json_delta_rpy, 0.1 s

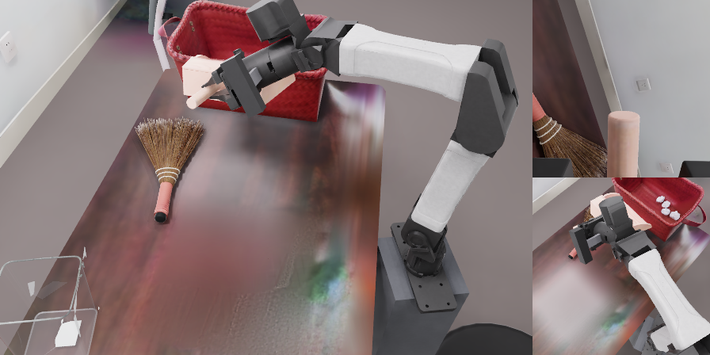R 374 -238 264, 86 -11 -50, 41 -45 79, 17. Camera 358 516 837, -8 -68 -73, -99 11 0

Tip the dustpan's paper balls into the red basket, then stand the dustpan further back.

{"arm": {"position": {"x": 2.8, "y": 13.7, "z": -4.4}, "rotation": {"roll": -0.5, "pitch": 0.1, "yaw": 1.2}, "grip": 0.00}}
